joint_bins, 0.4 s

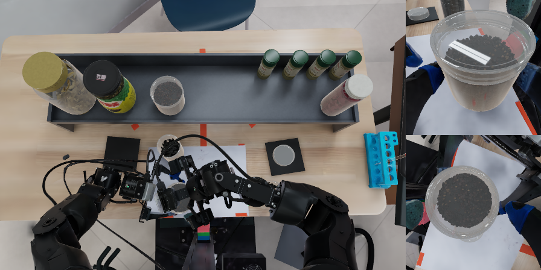R joints 32 22 -73 99 34 42 -60, 147 60 110, -17 46 -87, 94 34 0, 94. L joints -24 -33 74 40 26 -34 -80, 144 65 69, -25 -94 -21, -97 26 0, 77. Camera 153 -7 848, 20 0 -98, -3 -100 -1

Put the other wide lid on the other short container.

134 129 121 128 130 124 134 254 126 131 131 122 129 129 124 167
